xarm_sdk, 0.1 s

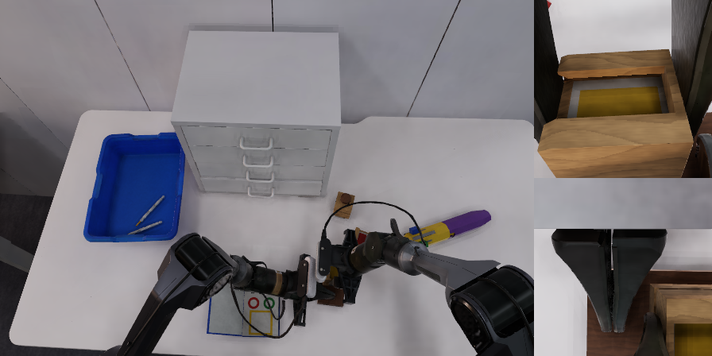R 243 -114 61, 2 32 -95, 100 -9 -1, 46. L 196 -101 28, -9 -90 -44, -99 10 -1, 0. Camera 1 7 1014, 46 4 -89, 2 -100 -4
right.set_servo_cartesian([242.9, -114.4, 61.0, -179.4, -18.8, 84.7])
right.set_gripper_position(393)
left.set_servo_cartesian([196.2, -100.8, 27.9, -178.9, -64.1, -96.9])
left.set_gripper_position(0)

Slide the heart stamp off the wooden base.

right.set_servo_cartesian([266.4, -112.6, 67.0, -182.4, -19.6, 84.5])
right.set_gripper_position(6)
left.set_servo_cartesian([189.3, -88.1, 5.5, -182.9, -59.7, -93.4])
